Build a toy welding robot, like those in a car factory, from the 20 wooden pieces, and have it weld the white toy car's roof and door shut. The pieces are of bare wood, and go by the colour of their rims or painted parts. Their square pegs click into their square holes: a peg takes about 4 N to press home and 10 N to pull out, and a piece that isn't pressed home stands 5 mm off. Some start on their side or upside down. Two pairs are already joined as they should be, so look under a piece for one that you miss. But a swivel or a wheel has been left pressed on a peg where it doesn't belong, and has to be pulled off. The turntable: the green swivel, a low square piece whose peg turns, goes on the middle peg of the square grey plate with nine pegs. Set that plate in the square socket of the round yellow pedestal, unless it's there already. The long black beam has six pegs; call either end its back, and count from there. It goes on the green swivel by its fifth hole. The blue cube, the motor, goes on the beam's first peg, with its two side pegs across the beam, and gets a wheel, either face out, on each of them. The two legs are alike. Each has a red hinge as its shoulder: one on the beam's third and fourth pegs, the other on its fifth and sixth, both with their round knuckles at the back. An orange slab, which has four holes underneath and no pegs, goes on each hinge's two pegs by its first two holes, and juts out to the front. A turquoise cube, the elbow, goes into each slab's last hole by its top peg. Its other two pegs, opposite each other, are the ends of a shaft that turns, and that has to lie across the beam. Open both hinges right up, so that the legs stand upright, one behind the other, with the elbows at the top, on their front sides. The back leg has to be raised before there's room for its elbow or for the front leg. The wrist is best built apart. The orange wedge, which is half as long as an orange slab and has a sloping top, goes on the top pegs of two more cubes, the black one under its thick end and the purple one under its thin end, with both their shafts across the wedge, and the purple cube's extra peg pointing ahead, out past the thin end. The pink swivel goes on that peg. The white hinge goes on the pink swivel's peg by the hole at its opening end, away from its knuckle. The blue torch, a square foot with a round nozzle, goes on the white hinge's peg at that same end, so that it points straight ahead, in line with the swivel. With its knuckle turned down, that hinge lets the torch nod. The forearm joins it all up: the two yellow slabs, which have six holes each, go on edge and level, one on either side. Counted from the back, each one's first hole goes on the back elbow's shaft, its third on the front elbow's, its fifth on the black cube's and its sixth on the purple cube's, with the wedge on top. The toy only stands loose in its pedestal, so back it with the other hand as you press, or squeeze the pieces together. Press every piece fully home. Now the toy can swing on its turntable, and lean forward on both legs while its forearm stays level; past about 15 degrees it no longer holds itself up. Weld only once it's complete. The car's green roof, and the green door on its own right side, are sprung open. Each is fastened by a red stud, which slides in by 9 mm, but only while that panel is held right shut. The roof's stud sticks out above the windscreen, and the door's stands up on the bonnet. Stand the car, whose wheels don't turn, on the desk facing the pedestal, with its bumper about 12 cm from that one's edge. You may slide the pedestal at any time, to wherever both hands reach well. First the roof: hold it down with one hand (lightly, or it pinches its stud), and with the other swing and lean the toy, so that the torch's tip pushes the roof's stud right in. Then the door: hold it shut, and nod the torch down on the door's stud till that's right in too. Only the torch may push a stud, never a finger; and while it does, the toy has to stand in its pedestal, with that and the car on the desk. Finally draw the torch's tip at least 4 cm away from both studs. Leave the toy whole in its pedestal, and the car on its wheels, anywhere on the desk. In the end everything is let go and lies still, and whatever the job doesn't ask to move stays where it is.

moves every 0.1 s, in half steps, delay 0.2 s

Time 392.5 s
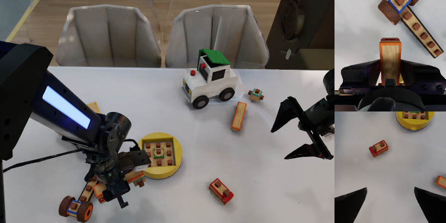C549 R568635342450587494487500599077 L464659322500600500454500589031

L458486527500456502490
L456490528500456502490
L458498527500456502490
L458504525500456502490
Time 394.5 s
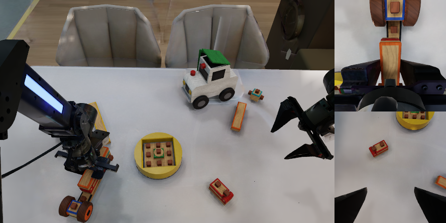C549 R568635342450587494487500599077 L446667335502600499404502530031

L493498505
L493498505
L493498505
L494498503
L494498501
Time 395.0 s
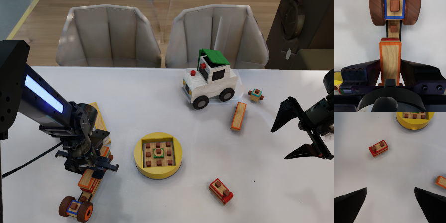C549 R568635342450587494487500599077 L446667335502600499404502529031

hold
hold
hold
hold
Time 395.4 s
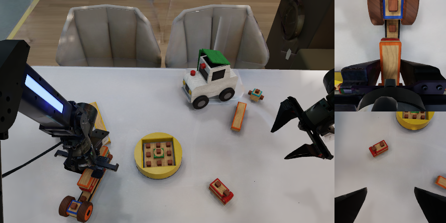C549 R568635342450587494487500599077 L446667335501600500404501529031

L496502501498500502490
L494504501
L494504499
L497504496
L500502498
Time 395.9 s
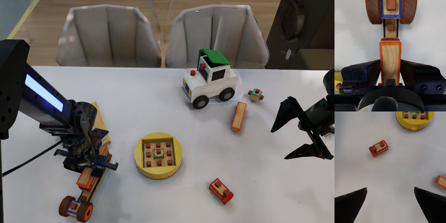C549 R568635342450587494487500599077 L445667336500600499404500529031

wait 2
L500504498498500502490
L500506498
L501504496
hold
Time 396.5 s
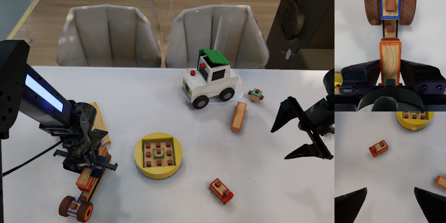C549 R568635342450587494487500599077 L444667336499600498404500528031

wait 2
L502500500498502500490
L504502503
L504502503
L502504502
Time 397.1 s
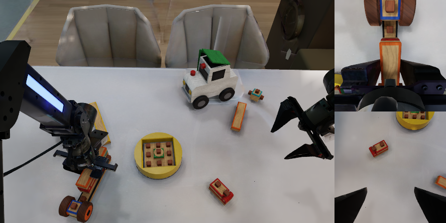C549 R568635342450587494487500599077 L444668335499600497404500529031

L500504502
L500506502
L500512502
L502516500
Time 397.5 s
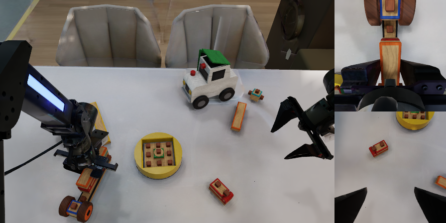C549 R568635342450587494487500599077 L444668336499600497404500529031

L500514500
L500510500
L500508500
L500506500
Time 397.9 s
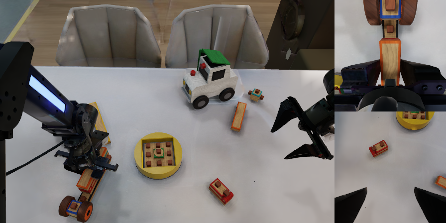C549 R568635342450587494487500599077 L445669336499600497404500529031

L500506500
L500506500
L500506500
L500506500
L500506500
L500506500
L500506500
L500506500
L500506500
L502498500
L502492500
L499490504
L497488508
L497492506
L499496506
L499496506
L499496506
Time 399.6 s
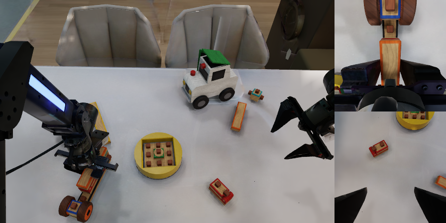C549 R568635342450587494487500599077 L445668336499600496404500529031

L499496506
L499496506
L499496506
L499496504
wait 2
L500500502
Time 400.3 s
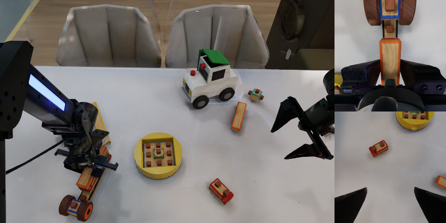C549 R568635342450587494487500599077 L445668336499600497404500529031

L499502504
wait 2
L500504498
L500504498
L500502498
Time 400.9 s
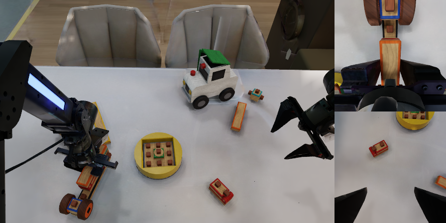C549 R568635342450587494487500599077 L444668337499600497404500529031

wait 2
L501504496
L501506494500502500490
L501504494
L501504494
L501502494
L499502494
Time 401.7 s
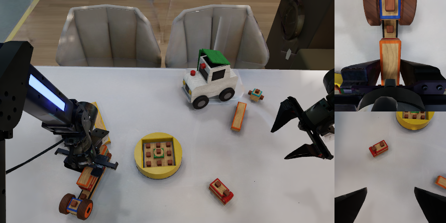C549 R568635342450587494487500599077 L444668337499600498405500530031

L499502496
L501500496
L501500496
L499500496
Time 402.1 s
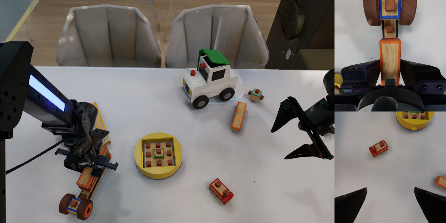C549 R568635342450587494487500599077 L444669337499600498405500530031

L499500496
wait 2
L500502498
L500502498498498502490
L500504500
L500506500
L500506500
L500506500
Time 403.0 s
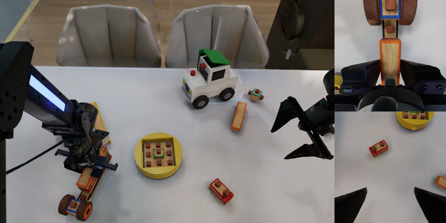C549 R568635342450587494487500599077 L444669336499600497405500530031

L500508502
L500510502
L500510502
L500510502
L500510502
L500510502
L500508500
L500508500
L500508500
L500508500
L500508500
L500510500
L500510500
L500508500
L500508500
L500514500498498500490
L502520500494498501490
L502526498492500501490
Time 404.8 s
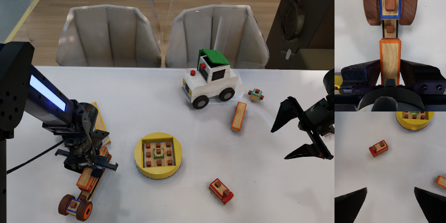C549 R568635342450587494487500599077 L444669336499600496405500530031

L502524498
L504520499496500501490
L502520498494500501490
L502520498
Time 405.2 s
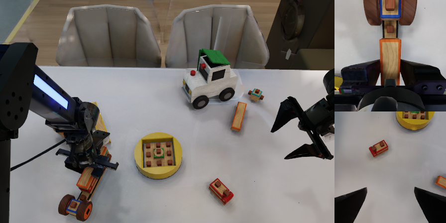C549 R568635342450587494487500599077 L444670336498600492405501530031

L502520498
L502518500508498499490
L502516500515498496490
L502516500513500496490
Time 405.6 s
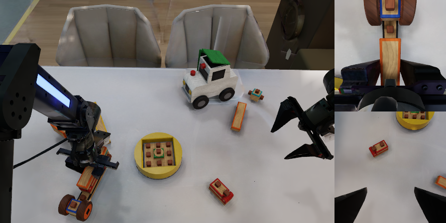C549 R568635342450587494487500599077 L444670336497599490405501530031

L504516501504500497490
L504516499
L504516499
L504516499
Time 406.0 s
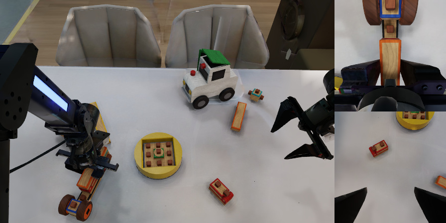C549 R568635342450587494487500599077 L444670336498600495405500530031

L504516499
L504516499
L504516499
L504516499
L504516499
L504516499
L504516499
L504516499
L504516499
L504516499
L505518495492500501490
L503520492481500504490
L501520492485498504490
L501516492494498501490
L501514492500500498490
L501514492504500499490
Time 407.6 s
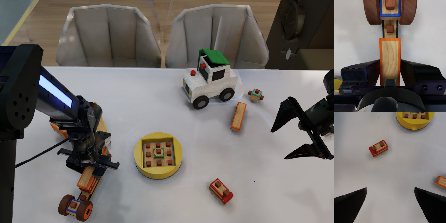C549 R568635342450587494487500599077 L444671336497599488405500530031

L503512496511500495490
L504510501515500494490
L504512501511498495490
L504512501
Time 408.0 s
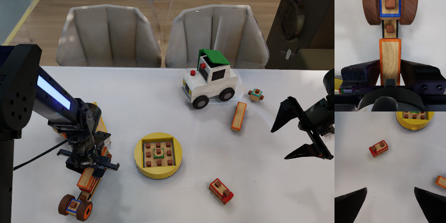C549 R568635342450587494487500599077 L444671336497600493405500530031

L504510499
L504510499
L504510497
L503510496
L503510496
L504510497
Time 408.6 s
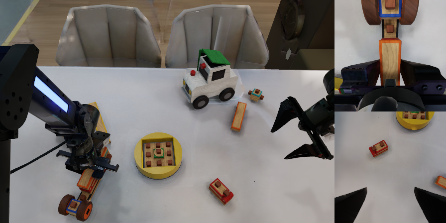C549 R568635342450587494487500599077 L444671336498600496405499530031

L504510497
L503510496
L503510496
L504510497
L504510497
L502498498
L500488500500500500490
L508464501
L513442506500498500490
L545432514502488500490
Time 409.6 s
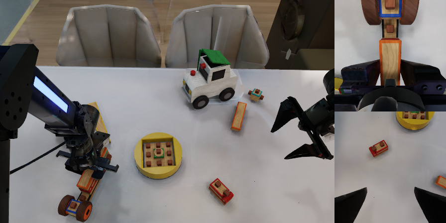C549 R568635342450587494487500599077 L444670336498600495405500530031

L574434518502480500490
L586446520502478498490
L576458520502478498490
L568466517502480498490
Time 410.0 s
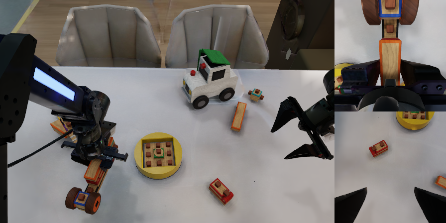C549 R568635342450587494487500599077 L454659338498600495403499524031

L568468519502480498490
L574470520502480498490
L574474520502480498490
L575482516500482498490
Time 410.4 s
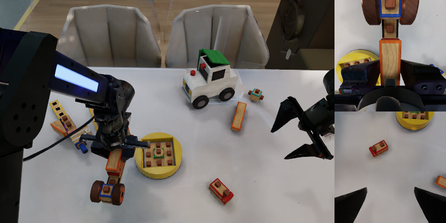C549 R568635342450587494487500599077 L467653341498600496401499513031

L577486516500482498490
L577488516500480498490
L547492510500486500490
L539502509500488500490
